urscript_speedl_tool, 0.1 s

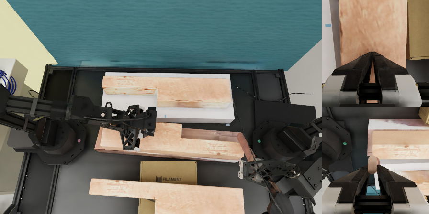R 284 652 59, 2 97 25, -100 0 9, 11. L -53 754 183, 49 87 -4, -7 0 -100, 0. Camera 915, 0 94 35, 100 0 0

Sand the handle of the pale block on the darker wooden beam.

speedl(in_tool([-0.006, 0.038, 0.004, 0.00, 0.21, -0.03]), a=5) # right
rq_move(255) # right
speedl(in_tool([0.000, 0.000, 0.000, 0.00, 0.00, 0.00]), a=5) # left
rq_move(255) # left
